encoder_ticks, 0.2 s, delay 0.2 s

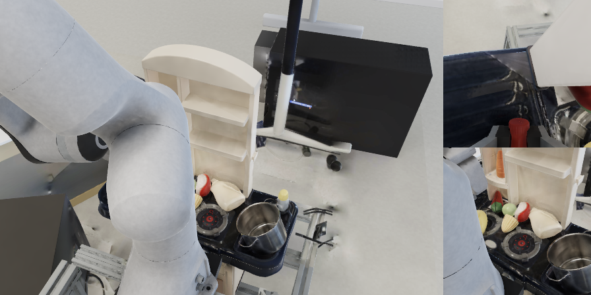R joints -65 -32 135 -163 68 165 64, 214 171 25, 7 -24 -97, -27 -94 21, 12. Camera -337 -205 732, 69 21 -70, 29 -96 0
1304,1689,3585,189,2818,3929,2776,12

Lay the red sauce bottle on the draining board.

1275,1703,3603,195,2852,3939,2734,32
